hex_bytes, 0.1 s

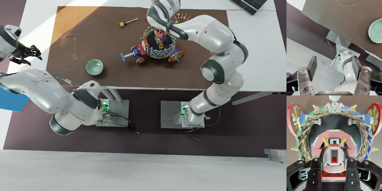R 128 872 717, 18 98 9, 39 1 -92, 35. L -627 774 408, 1 100 1, 88 -1 48, 66. Camera 1142, 0 97 25, 100 0 0

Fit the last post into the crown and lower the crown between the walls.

7FF7FE805800800800FFE800800800800800800415
